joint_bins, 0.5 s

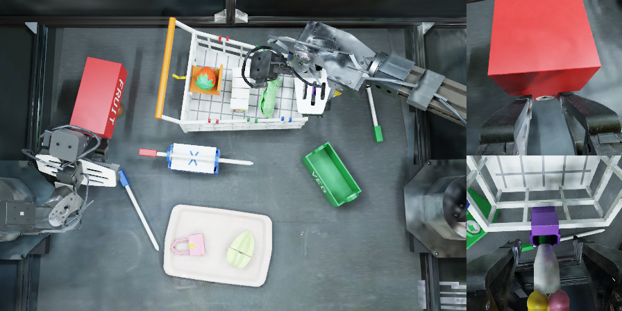R joints -35 16 3 -7 85 -24, 228 -180 123, -3 -27 -96, 99 -14 0, 55. L joints -7 -7 68 73 56 -144, 147 274 61, 78 -15 -60, -21 -98 -2, 24. Camera 0 1 862, 14 -1 -99, 0 -100 1

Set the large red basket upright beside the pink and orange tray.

128 126 121 128 136 127 233 128 127 129 128 128 128 47
